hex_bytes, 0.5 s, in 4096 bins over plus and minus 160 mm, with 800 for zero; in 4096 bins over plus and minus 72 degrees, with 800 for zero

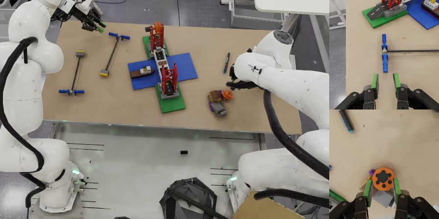R 343 963 605, -16 98 8, 81 18 -56, 35. L -296 993 952, 74 64 -19, -24 0 -97, 27. Camera 1051, 2 90 44, 100 -2 0

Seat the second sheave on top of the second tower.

8088058B980080080091E800800800800800800AC6
